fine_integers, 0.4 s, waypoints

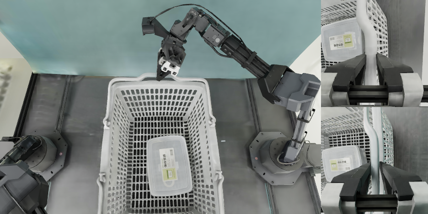R 212 4 281, -38 45 -81, 90 0 -43, 7. L -254 -6 260, 37 -43 -82, -91 1 -42, 11. Camera -142 8 840, 40 -2 -92, 0 -100 2
21237,411,28113,-18667,-16832,-209,668,-25355,-556,25988,20017,-22260,9291,1059

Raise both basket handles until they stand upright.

19486,689,32745,-18487,-16465,-1346,2176,-23886,-831,31444,19164,-21682,9581,2392
